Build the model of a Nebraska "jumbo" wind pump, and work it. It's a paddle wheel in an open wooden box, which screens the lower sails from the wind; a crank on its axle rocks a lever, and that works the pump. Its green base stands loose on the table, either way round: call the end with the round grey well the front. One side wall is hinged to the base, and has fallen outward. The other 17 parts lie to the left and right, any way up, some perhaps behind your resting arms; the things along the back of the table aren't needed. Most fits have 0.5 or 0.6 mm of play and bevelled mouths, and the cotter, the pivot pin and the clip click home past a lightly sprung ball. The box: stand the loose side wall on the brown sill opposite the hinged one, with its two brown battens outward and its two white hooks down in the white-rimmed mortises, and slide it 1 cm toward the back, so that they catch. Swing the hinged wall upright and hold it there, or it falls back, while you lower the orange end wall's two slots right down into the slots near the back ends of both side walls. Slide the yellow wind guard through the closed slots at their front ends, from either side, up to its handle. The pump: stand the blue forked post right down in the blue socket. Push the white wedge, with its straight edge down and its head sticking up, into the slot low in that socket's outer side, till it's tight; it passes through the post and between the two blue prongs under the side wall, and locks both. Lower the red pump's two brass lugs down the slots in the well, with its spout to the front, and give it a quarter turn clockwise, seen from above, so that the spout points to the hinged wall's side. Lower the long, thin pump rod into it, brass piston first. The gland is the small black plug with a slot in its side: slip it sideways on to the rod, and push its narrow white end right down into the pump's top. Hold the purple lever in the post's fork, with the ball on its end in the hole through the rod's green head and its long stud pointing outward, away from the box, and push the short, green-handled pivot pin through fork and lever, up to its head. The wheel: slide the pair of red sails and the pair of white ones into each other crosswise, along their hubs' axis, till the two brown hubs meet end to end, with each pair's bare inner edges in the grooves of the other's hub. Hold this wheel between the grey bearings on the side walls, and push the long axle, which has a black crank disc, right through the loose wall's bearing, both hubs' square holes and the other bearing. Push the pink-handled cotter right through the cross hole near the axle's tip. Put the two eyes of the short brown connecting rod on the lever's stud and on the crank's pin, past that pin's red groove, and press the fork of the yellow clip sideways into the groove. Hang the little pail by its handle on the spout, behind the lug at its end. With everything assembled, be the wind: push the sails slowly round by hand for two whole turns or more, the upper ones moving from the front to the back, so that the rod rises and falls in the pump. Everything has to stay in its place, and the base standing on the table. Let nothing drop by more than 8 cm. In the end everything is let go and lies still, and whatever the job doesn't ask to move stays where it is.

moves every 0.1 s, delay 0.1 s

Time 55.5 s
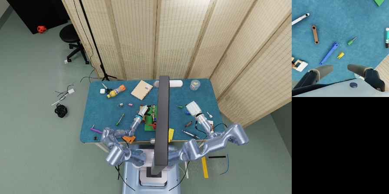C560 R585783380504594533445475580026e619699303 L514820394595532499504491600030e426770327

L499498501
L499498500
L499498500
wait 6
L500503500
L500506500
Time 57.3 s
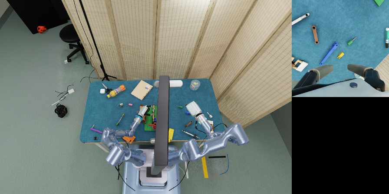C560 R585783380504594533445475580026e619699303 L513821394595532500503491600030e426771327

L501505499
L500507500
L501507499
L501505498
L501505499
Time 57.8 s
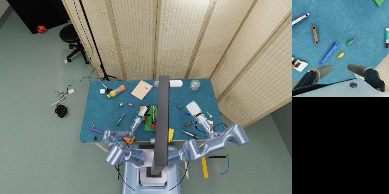C560 R585783380504594533445475580026e619699303 L513823394595530501502490599030e428773326

L501505499
L500505499
L500505499
L500505499
L500505499
L500505499
L500505499
L500505499
L500505499
L500505499
L500505499
L500505497
L500505496
L500504496
L500502498
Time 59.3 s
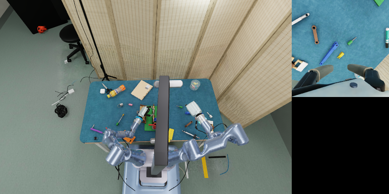C560 R585783380504594533445475580026e619699303 L513823393595531501503490599030e428773326

L501502498
L501502498
L500502498
L500502498
L501502498
L501502498
L501502498
L501502498
L501502498
L501502499
L501502499
L500505499
L500508499
L501508499
L502504499
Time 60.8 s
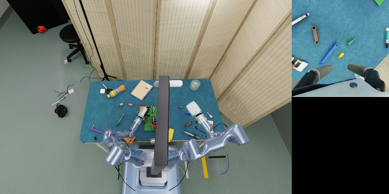C560 R585783380504594533445475580026e619699303 L513825393595531501502491600030e428773326

L502502499
L501502499
L501502499
L501502499
L501502499
L501502499
L501502499
L501502499
L501502499
L501502499
L501502499
L501502499
L501502501
L501502504
L501501505
L500501506499499501490
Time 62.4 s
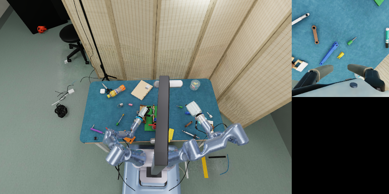C560 R585783380504594533445475580026e619699303 L513825394595531500503491600030e429774326

L500501507
L500500507
L499501505
L498501503
L498501503
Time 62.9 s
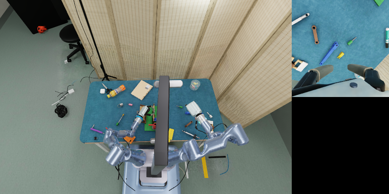C560 R585783380504594533445475580026e619699303 L514825395595532501502491600030e430773327

L498501503
L498501502
L498501502
L499500502
L499500502
L498500502
L498501502
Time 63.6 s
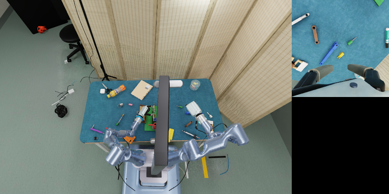C560 R585783380504594533445475580026e619699303 L514825396595532501502491600030e430773327

L499501502
L498500502
L498500502
L498500504499500498490
L497500505500500496490
L498500504
L498500503
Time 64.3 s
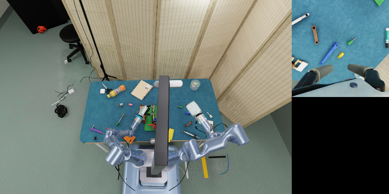C560 R585783380504594533445475580027e619699303 L514825396596528500503492600030e431773327

L498500503
L498500503
L498500503
L498500503
L498500503
L498500503
L498500503
L498500503
L498500503
L498500503
L498500503
L498500503500499500515
L498500503500499500515
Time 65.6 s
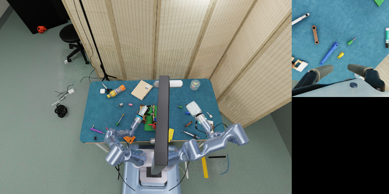C560 R585783380504594533445475580027e619699303 L514825396596528500503491600030e431774327

L498500503500499500513
L499498502500500500505
L500497502
L500497502
L493495502
